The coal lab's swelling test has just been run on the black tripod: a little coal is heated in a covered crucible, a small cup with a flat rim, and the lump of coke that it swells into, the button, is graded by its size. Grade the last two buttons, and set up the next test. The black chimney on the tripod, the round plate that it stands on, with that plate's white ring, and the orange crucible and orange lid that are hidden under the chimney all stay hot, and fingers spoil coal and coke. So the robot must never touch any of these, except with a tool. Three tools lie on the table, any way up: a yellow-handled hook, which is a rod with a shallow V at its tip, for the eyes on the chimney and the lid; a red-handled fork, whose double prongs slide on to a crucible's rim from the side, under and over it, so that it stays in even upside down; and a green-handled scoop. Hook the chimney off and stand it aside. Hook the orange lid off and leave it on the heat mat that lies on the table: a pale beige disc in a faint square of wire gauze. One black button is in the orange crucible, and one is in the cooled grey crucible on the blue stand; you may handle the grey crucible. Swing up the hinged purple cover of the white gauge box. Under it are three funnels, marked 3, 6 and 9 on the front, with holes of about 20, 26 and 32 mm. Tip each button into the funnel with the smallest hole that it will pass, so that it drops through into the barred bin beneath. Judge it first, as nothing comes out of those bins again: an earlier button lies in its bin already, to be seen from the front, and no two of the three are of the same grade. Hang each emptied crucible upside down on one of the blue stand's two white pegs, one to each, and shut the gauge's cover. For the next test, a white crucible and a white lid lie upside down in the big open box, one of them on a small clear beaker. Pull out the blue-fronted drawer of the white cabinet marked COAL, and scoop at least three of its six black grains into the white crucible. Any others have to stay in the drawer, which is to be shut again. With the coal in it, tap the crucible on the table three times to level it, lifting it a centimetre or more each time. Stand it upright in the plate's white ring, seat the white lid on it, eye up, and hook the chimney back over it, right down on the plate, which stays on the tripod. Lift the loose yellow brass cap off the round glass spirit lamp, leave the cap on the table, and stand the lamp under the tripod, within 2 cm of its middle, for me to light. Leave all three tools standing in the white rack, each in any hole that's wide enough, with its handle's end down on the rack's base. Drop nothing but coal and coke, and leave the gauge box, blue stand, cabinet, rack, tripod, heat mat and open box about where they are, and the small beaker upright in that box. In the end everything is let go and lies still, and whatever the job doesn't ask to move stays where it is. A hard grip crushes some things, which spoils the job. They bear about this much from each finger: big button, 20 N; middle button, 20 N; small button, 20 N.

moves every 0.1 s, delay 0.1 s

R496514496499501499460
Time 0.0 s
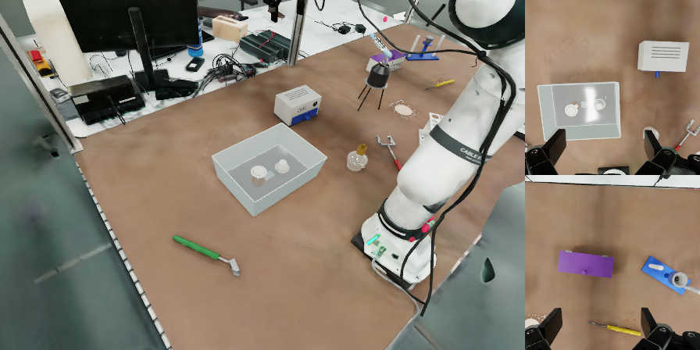C549 R711587640493599509575499566089e793531546 L522577459505600500580496560089e594527370

R493528493498502498460
R490539490497502497460
R487547488497503497471
R486548487497504498485
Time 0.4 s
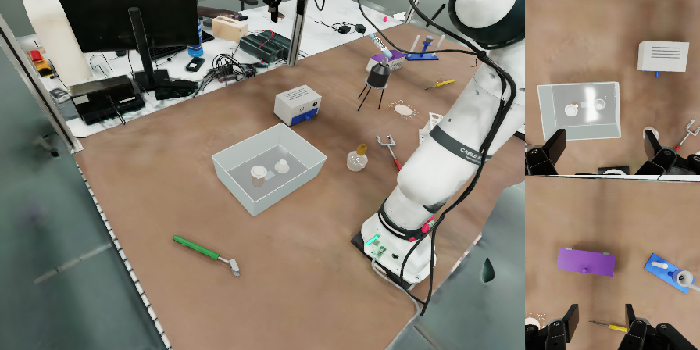C549 R709595638496600506575499566047e792532547 L522577459505600500580496560089e594527370

R487546488498505498500
R488545487499505498500
R488544487500505499500
R489543487500504499500
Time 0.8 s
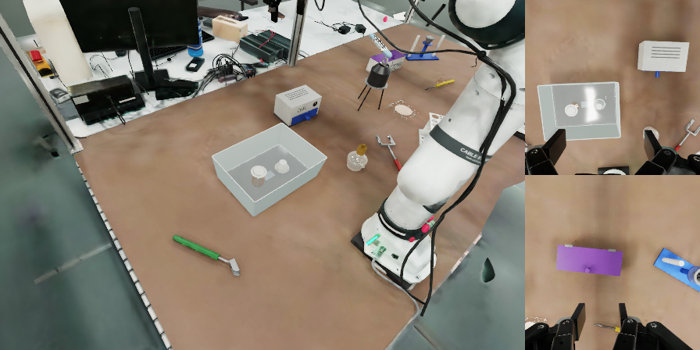C549 R706608635497600504577500564042e790533548 L522577459505600500580496560089e594527370

R489543487501504500500
R490544487502504500500
R490543487503505500500
R490544487503505501500
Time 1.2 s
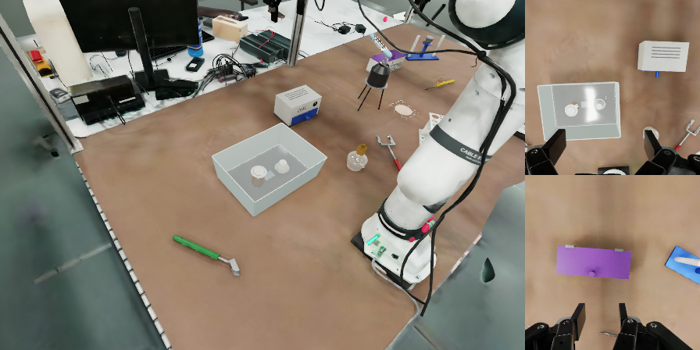C549 R701623632497600503579500561042e787534549 L522577459505600500580496560089e594527370

R491544487504504501500
R491543488505504501500
R492543488505504502500
R491543488506504502500
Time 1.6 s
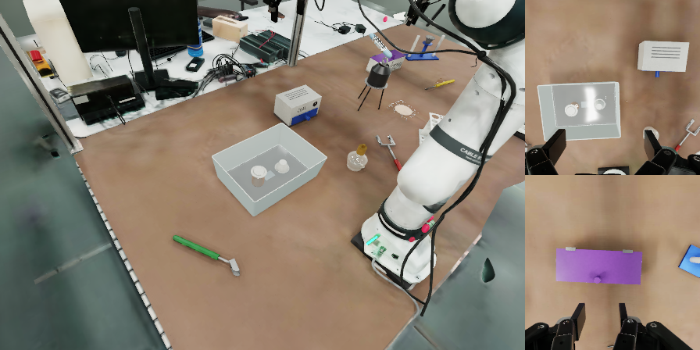C549 R698635629495600506581501559042e786535549 L522577459505600500580496560089e594527370

R492540489506504503500
R495530492505503502500
R496524492505503502500
R497520494505503502500
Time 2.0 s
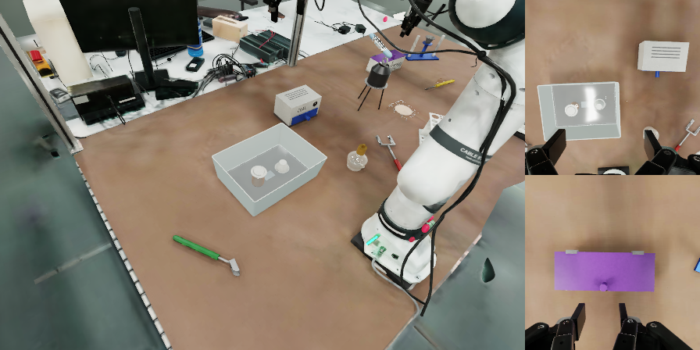C549 R695647626492599510582501557042e784536549 L522577459505600500580496560089e594527370

R497517495505503502500
R497516494504502501500
R498514495503502501500
R498512496503502501500
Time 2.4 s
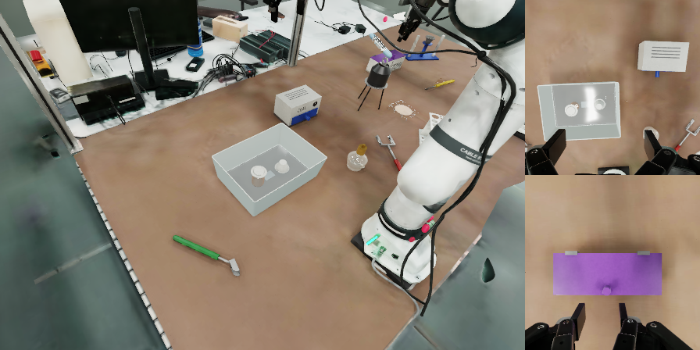C549 R693653624490599513583501556042e783536550 L522577459505600500580496560089e594527370

R498510497503502501500
R499510498503502501500
R499509497503502500500
R499509497503502500500
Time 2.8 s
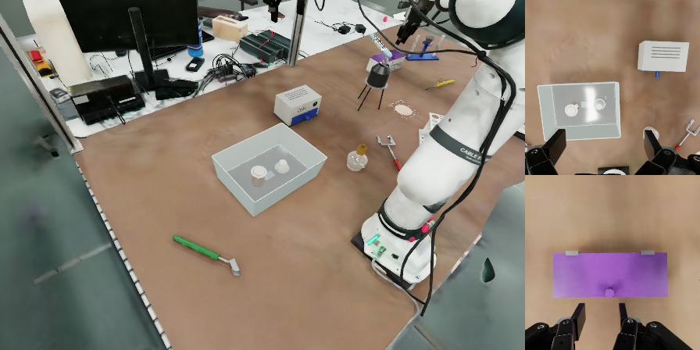C549 R693655624489598514583501555042e782537550 L522577459505600500580496560089e594527370

R500506498503502500500
R500503499
hold
hold
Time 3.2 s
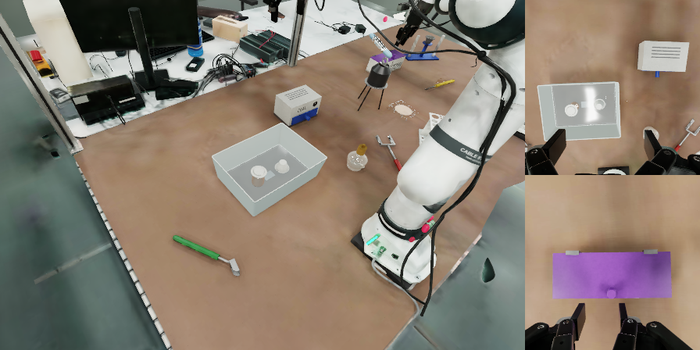C549 R692657623489598515584501555042e782537550 L522577459505600500580496560089e594527370

hold
hold
R502500500
R502500499
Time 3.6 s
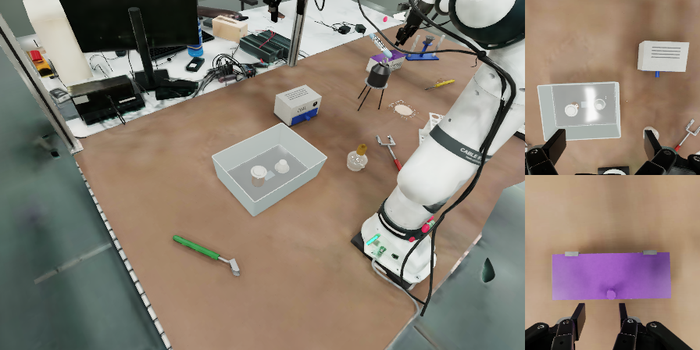C549 R692657623489598516584500554042e781537550 L522577459505600500580496560089e594527370

R502499500
R502498500
R502498500
R502498500
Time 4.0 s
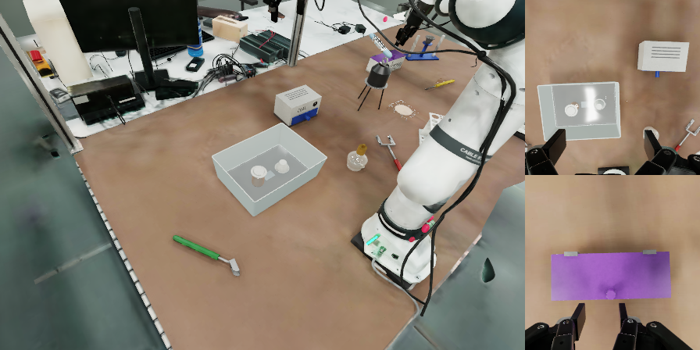C549 R692658623489598517584500554042e781537550 L522577459505600500580496560089e594527370

R502498500
R502509502
R502520504
R501529505
R499533506
R498527505
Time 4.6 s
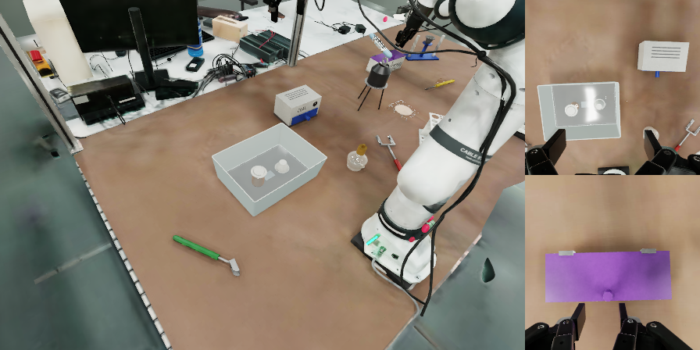C549 R693663624489598517584500554042e780538551 L522577459505600500580496560089e594527370

R497522505
R496517505
R496511505
R495510505
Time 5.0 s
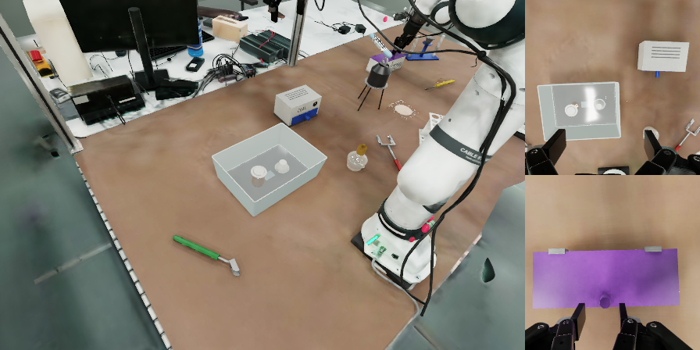C549 R693669624489598517584500554042e778541554 L522577459505600500580496560089e594527370

R495510505
R494510506
R494511506
R494512507
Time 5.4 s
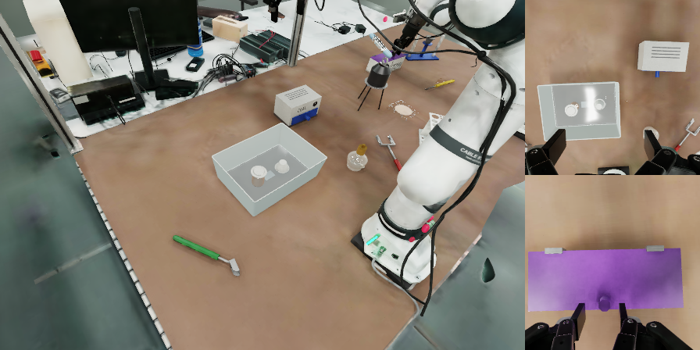C549 R693671624489598517584500554042e777542555 L522577459505600500580496560089e594527370

R494512507
R494509507
R494506506
R494503506
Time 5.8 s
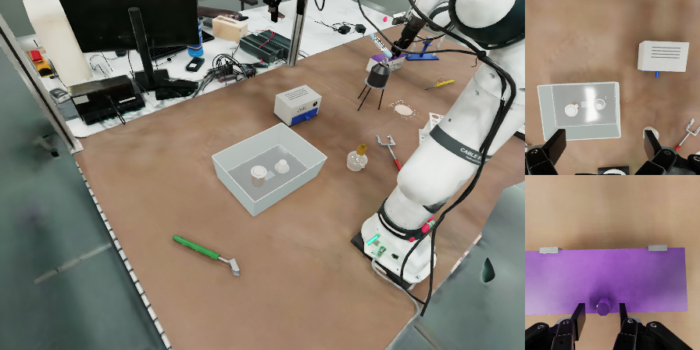C549 R693674625489598517584500554042e776543556 L522577459505600500580496560089e594527370

R494502505
R494501505
R494502505
R495502505
R495502506
R495502506
R495502505
R495502505
R495502505
R495502505
R495502505
R495502505
R497502503
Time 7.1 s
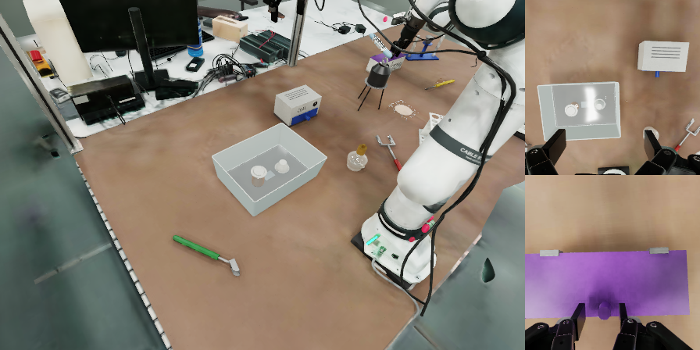C549 R692674625489598517584500554042e775543556 L522577459505600500580496560089e594527370

R498501502
hold
hold
hold
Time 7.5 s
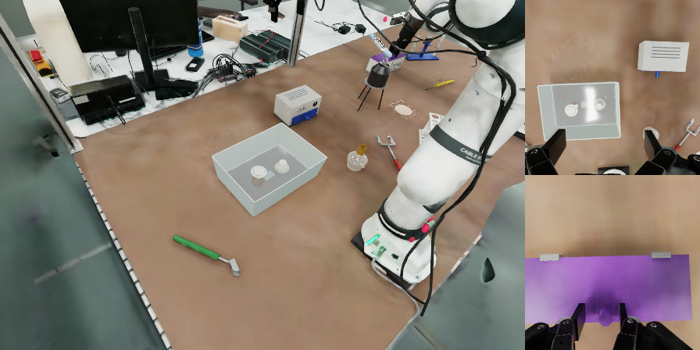C549 R691675626489598517584500554042e774544557 L522577459505600500580496560089e594527370

hold
R502499499
R502500499
R502500499
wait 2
R501499499499500499460
R501499499499500500460
R500499500499500500460
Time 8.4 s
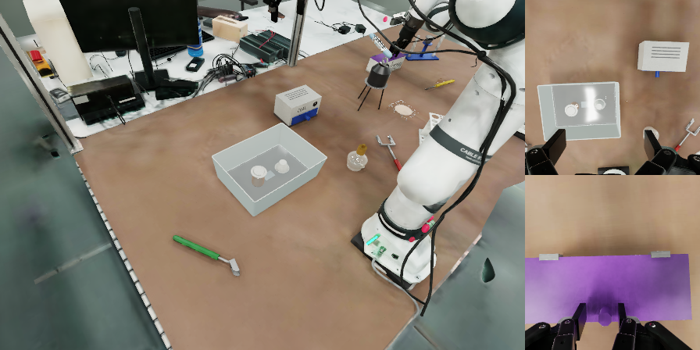C549 R692675626489598517584500554032e774544557 L522577459505600500580496560089e594527370

R500499499500500500475
R498499498500499501485
R498499498500499501485
R498499498500499501485
R498499498
R498499498
R498499498
R498499498
R498499498
R498499498
R498499498
R498499498
R498499498
R498499498
R498499498
R499499498
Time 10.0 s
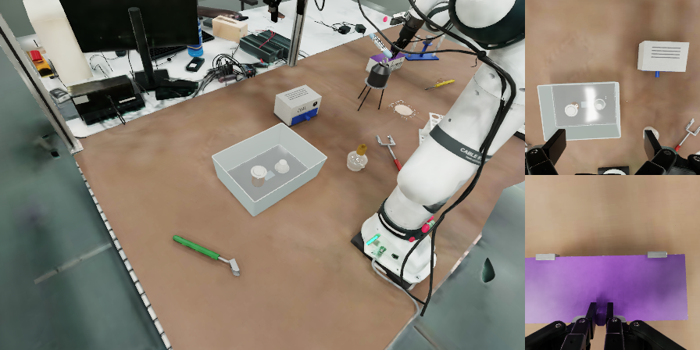C549 R692675627490598517584500554015e774544557 L522577459505600500580496560089e594527370

R499499498
hold
hold
hold
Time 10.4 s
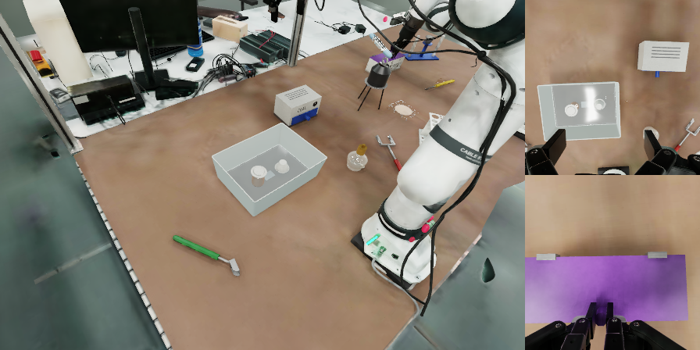C549 R692675627489598517584500554015e774544557 L522577459505600500580496560089e594527370

hold
R501497499495500497490
R501494499492500495490
R501492499488501492490
R500491501486501491490
R499492505485502491490
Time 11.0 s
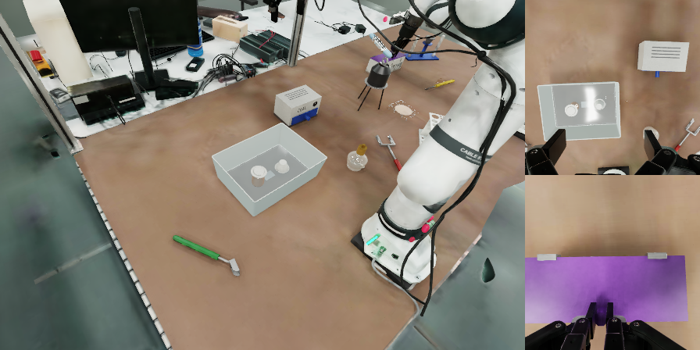C549 R692673625493599512583500555015e775545558 L522577459505600500580496560089e594527370

R498492507485502491490
R498493508485502491490
R498493508485502491490
R498493508485502491490
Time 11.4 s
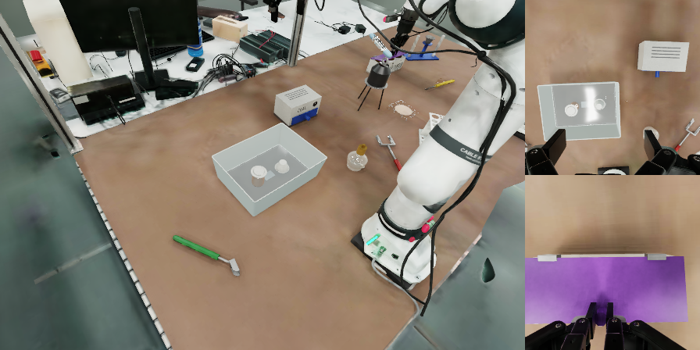C549 R691671626502600498583499555015e772549562 L522577459505600500580496560089e594527370

R497493509485502491490
R497493509485502491490
R497493509485502491490
R498495508488502493490
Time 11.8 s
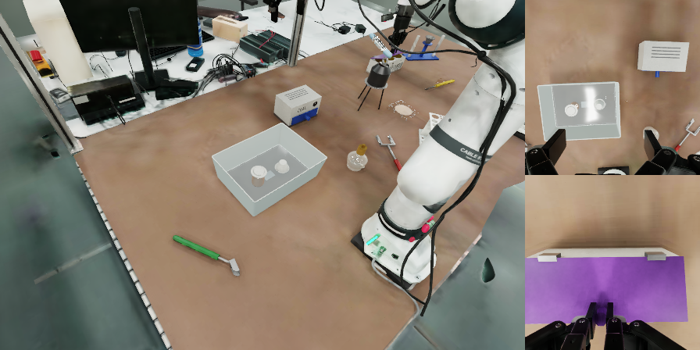C549 R691668626510598486583499556015e769556566 L522577459505600500580496560089e594527370

R499498507492502495490
R499499506495502497490
R500500505497502499490
R500501505497502499490
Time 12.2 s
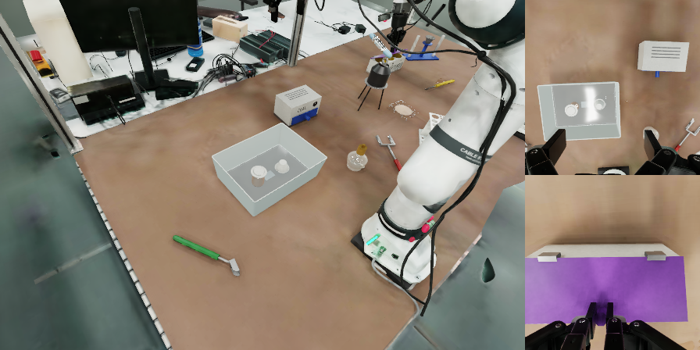C549 R690668627514597481583499556015e767560569 L522577459505600500580496560089e594527370

R500501505497502500490
R500501505497502500490
R500501505498502500490
R500501505498502500490
R500501505498502500490
R500501505498502500490
R500501505498502500490
R500501505498502500490
R500502505
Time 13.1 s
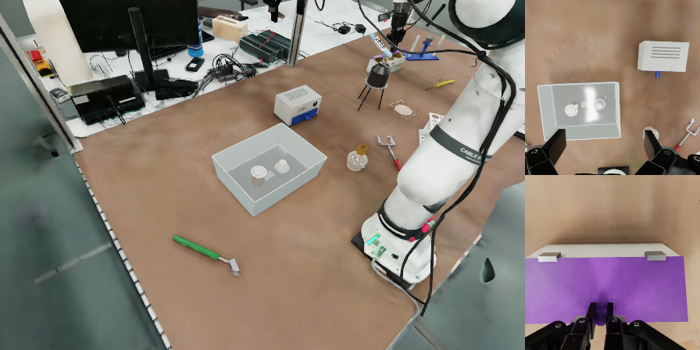C549 R690667627514597480583500555015e766561569 L522577459505600500580496560089e594527370

R501502504
R501503504
R501503504
R501503504
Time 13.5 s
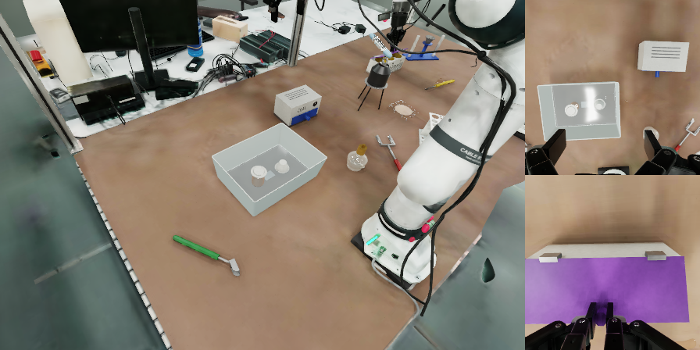C549 R690667627513597478584501554015e766562570 L522577459505600500580496560089e594527370

R501503504
R501503504501500499523
R501503504501500499523
R501503504501500499523
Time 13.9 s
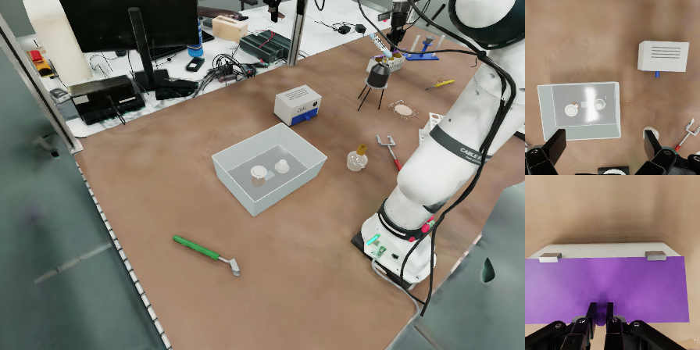C549 R690667628513597478584501554024e766562570 L522577459505600500580496560089e594527370

R502503502501500499513
R504503499
R504503498
R504502498
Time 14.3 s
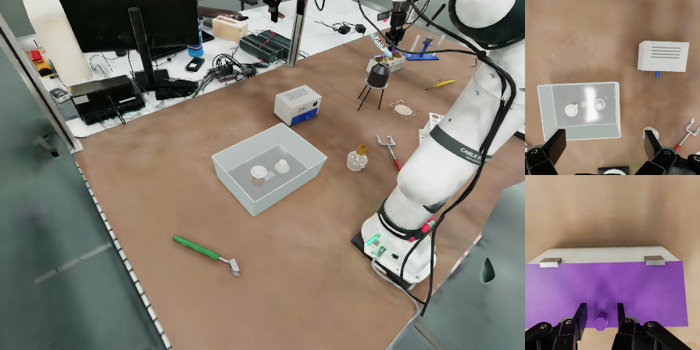C549 R689667629513597479584501554038e766563571 L522577459505600500580496560089e594527370

R504502498
R504502498
R505503497
R505503497
R505503497
R505502497
R504502497
R503494499502500500500
R502486500504500502500
R506484494511500506500
R511484487516500509500
R522487474520500511500
R532490463523500511500
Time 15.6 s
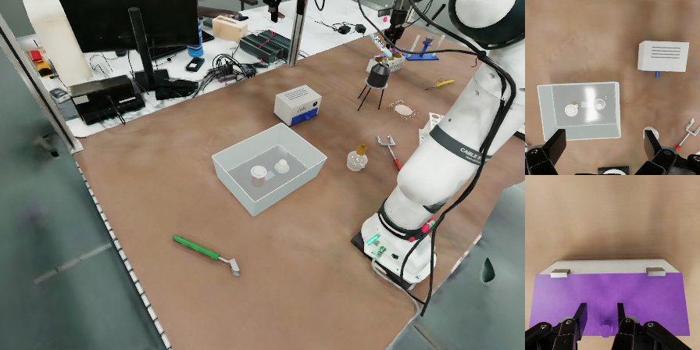C549 R686666631504599488584504554038e768558568 L522577459505600500580496560089e594527370

R539492458524500511500
R542494455525501510500
R540499459523501510500
R536503463521501510500
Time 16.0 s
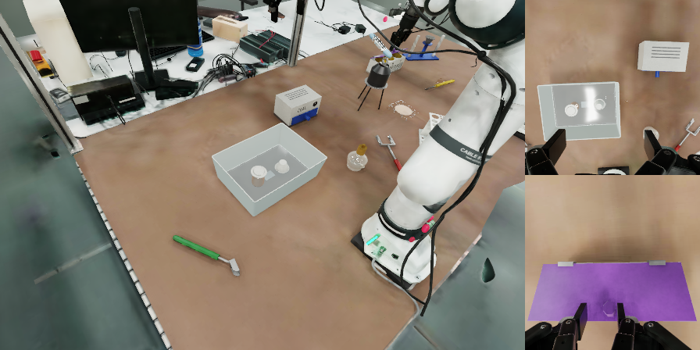C549 R690665624488598514584502555038e778542555 L522577459505600500580496560089e594527370

R526511474514501506500
R517517484508501503500
R509520493504501501500
R502522500
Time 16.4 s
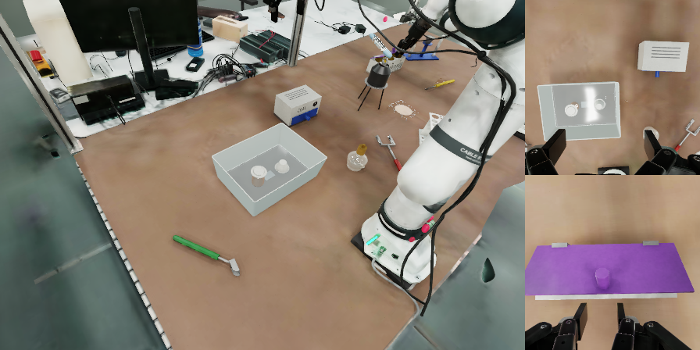C549 R695669619483596524584501554038e780537550 L522577459505600500580496560089e594527370

R497518505
R493513507
R490502509
R488493510
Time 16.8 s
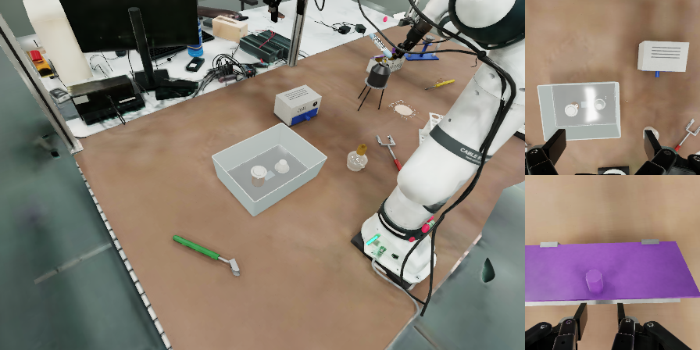C549 R695673621483595525584501554038e778539552 L522577459505600500580496560089e594527370

R490488509
R493486507
R493484508
R493484508
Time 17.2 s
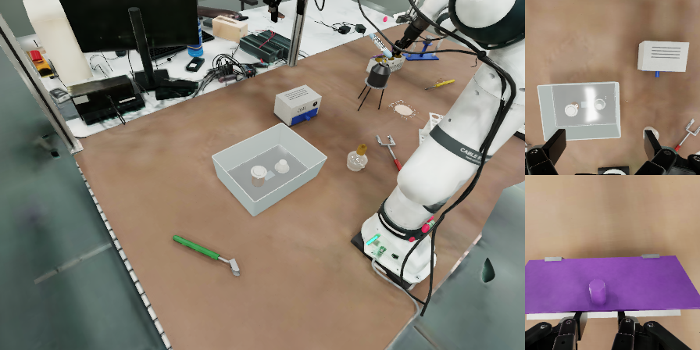C549 R692670625483595526584501554038e778540552 L522577459505600500580496560089e594527370

R493484509
R493485508
R493486508
R492488508
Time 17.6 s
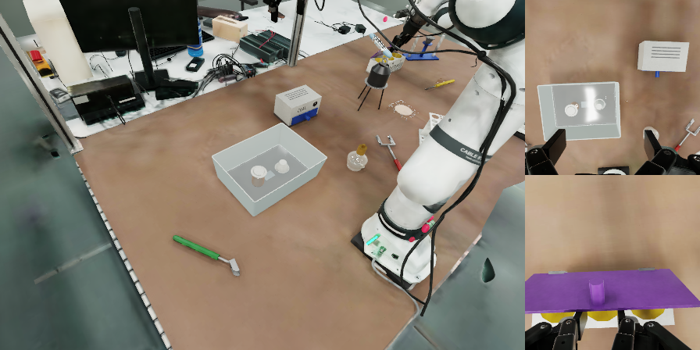C549 R690666629483595527585500553038e778540553 L522577459505600500580496560089e594527370

R490490509
R489491509
R488494510
R487496511
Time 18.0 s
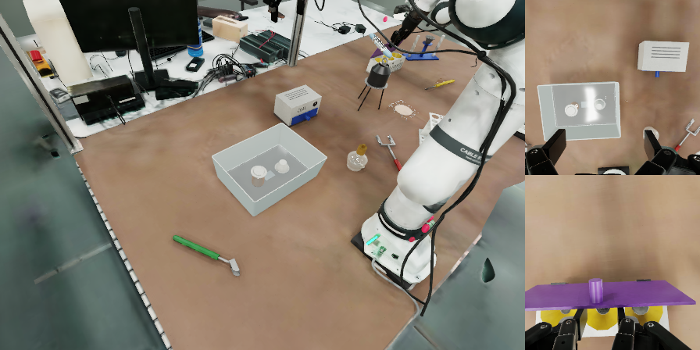C549 R688662633483595528585499553038e777541554 L522577459505600500580496560089e594527370

R487497511
R486498511
R487500511
R487501510
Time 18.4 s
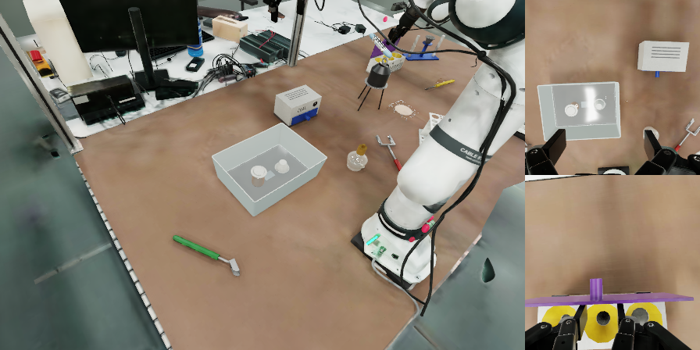C549 R685661637483595528585499553038e776543556 L522577459505600500580496560089e594527370

R488502509
R488502508
R491502504
R494502500
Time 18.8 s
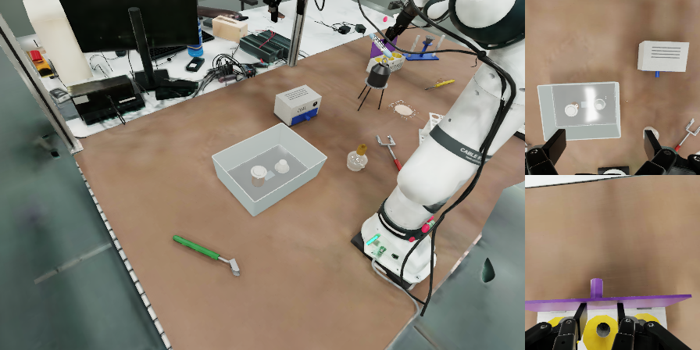C549 R683661641483595528585499553038e774545558 L522577459505600500580496560089e594527370

R496501497
R497501495
R505493484
R512487474
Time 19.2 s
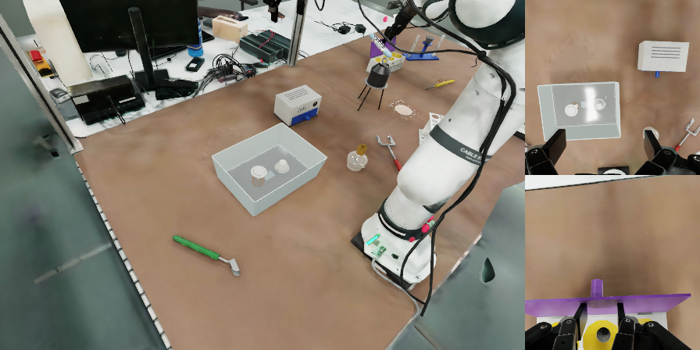C549 R682662642483595528585499553038e774545558 L522577459505600500580496560089e594527370

R524477469498496499500
R537468465498494499500
R552460478498488499540
R564455491498483499540
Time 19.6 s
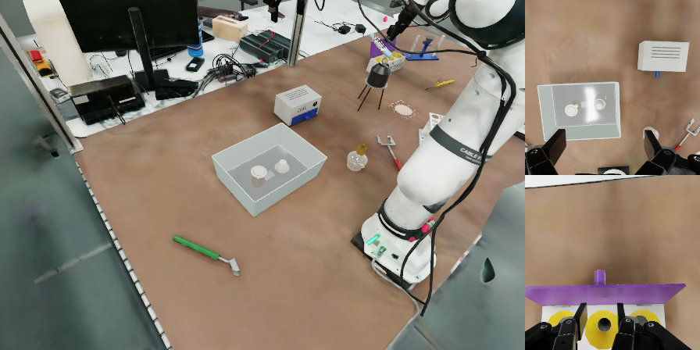C549 R686656638482595526582500557039e779541555 L522577459505600500580496560089e594527370

R571454502498481499540
R573455508498482499528
R569456507499484498516
R565456505499487498500
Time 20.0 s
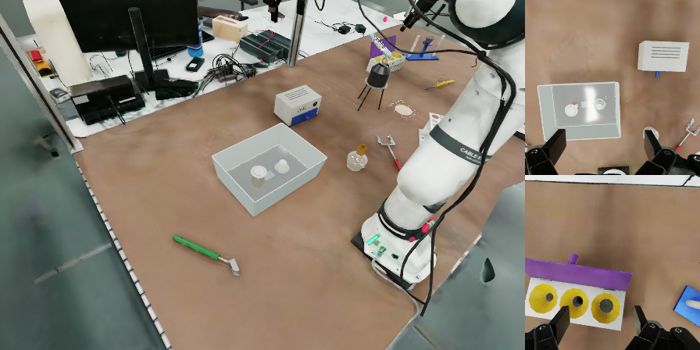C549 R703644644478595522572501569077e790534551 L522577459505600500580496560089e594527370

R561455502499491499500
R559455501499495499500
R559454501499500499500
R560453502498505499500
